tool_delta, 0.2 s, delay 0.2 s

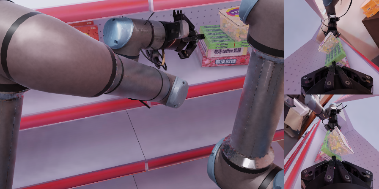R 344 558 986, -85 39 34, -10 -76 64, 1. L 169 559 958, 76 36 54, 10 76 -64, 0. Camera 661, 0 63 78, 100 0 0

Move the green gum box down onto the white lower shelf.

R579415442511520492499 L604607430512485493501
